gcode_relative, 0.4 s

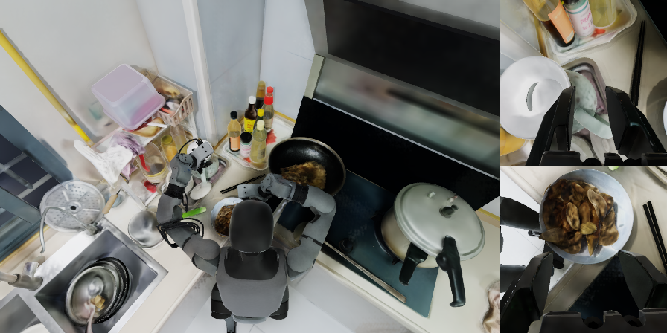R 232 28 145, -10 47 -88, 98 19 -1, 60. L 395 205 188, 60 -42 -68, -72 -64 -24, 27. Camera -176 17 999, 56 2 -83, 7 -100 3

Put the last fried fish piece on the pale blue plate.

M2
